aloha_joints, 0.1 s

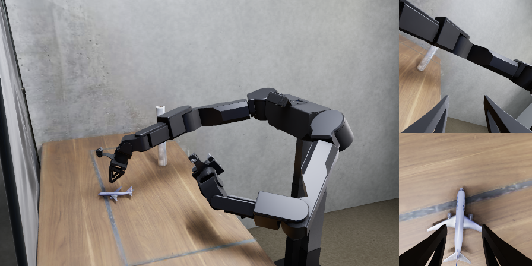R joints -75 30 80 -50 -83 -42 57, 778 -353 87, 39 -18 -90, -39 -92 2, 44. L joints 53 -23 -67 81 120 -47 -42, 496 -56 230, -34 -92 19, -70 38 60, 45. Torso joints 60. Base. Camera 1172 1182 852, -44 -83 -34, -88 47 0
[0.929, -0.407, -1.167, 1.415, 2.089, -0.827, -0.741, 0.45, -1.313, 0.530, 1.392, -0.866, -1.441, -0.725, 1.000, 0.44, 0.060, 0.000, 0.000, 0.000]

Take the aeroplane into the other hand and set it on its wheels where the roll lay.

[0.928, -0.407, -1.167, 1.415, 2.088, -0.826, -0.741, 0.45, -1.313, 0.533, 1.371, -0.874, -1.426, -0.727, 1.005, 0.45, 0.060, 0.000, 0.000, 0.000]
